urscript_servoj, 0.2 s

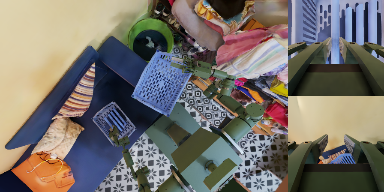R joints 144 -87 74 121 25 -77 -134, 563 -242 809, 84 54 0, 44 -69 -58, 48. L joints -94 -83 109 -72 5 51 -20, 527 479 57, 42 7 -90, -2 -100 -8, 20. Camera 502 40 1640, 3 -3 -100, -66 -75 0
servoj([2.5074, -1.5100, 1.2843, 2.1079, 0.4415, -1.3458, -2.3408]) # right
rq_move(113) # right
servoj([-1.6383, -1.4419, 1.8997, -1.2579, 0.0854, 0.8879, -0.3478]) # left
rq_move(195) # left

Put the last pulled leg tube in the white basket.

rq_move(105) # right
servoj([-1.6510, -1.4521, 1.9006, -1.1872, 0.0962, 0.8324, -0.3558]) # left
rq_move(255) # left
